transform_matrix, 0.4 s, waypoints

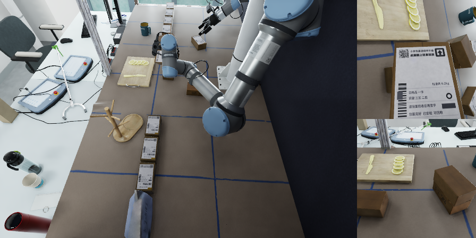R 290 -229 245, 72 -1 -69, -1 -100 0, 88. L 478 126 267, 1 -64 -76, -18 -75 63, 85. Camera 408 1111 1003, 1 -57 -82, -100 -3 1
right matrix: 0.690 -0.012 0.724 0.290 -0.011 -1.000 -0.006 -0.229 0.724 -0.003 -0.690 0.245; gripper: 0.088
left matrix: 0.984 -0.175 0.009 0.478 -0.129 -0.754 -0.644 0.126 0.120 0.633 -0.765 0.267; gripper: 0.085

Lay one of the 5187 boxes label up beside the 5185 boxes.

left matrix: 0.748 -0.664 0.008 0.533 -0.537 -0.612 -0.581 0.212 0.391 0.430 -0.814 0.178; gripper: 0.046
